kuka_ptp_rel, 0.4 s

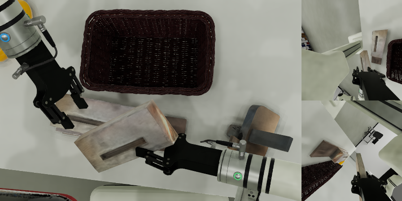R joints -13 94 -110 -86 -54 -74 -73, 186 -79 201, 20 97 -15, -68 25 69, 28. L joints -87 -88 138 40 -129 -107 -125, 236 33 290, -60 -29 -75, 80 -23 -55, 41. Camera 134 -200 850, 21 17 -96, 3 -98 -17

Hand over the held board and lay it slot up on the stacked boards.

R: PTP_REL {A1 -5.75, A2 7.72, A3 -4.36, A4 3.34, A5 1.37, A6 4.89, A7 3.52}
R: GRIP(0.0)
L: PTP_REL {A1 0.23, A2 1.66, A3 -0.29, A4 0.49, A5 -0.36, A6 -1.24, A7 0.06}
L: GRIP(41.8)
